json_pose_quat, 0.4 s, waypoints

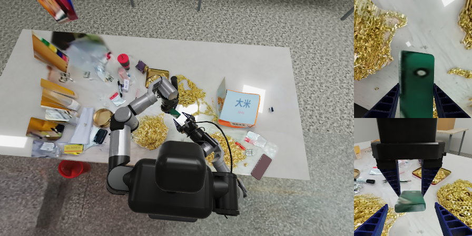R 393 -1 191, 69 70 -18, 71 -70 0, 71. L 440 49 160, -5 -5 -100, 71 -70 0, 48. Camera 58 -12 1209, 30 2 -95, 8 -100 1
{"right": {"position": [0.393, -0.001, 0.191], "rotation": [0.249, -0.707, -0.296, -0.591], "gripper": 0.071}, "left": {"position": [0.440, 0.049, 0.160], "rotation": [0.013, 0.922, 0.385, -0.033], "gripper": 0.048}}

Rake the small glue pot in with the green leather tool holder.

{"right": {"position": [0.394, 0.000, 0.192], "gripper": 0.066}, "left": {"position": [0.441, 0.049, 0.160], "gripper": 0.004}}
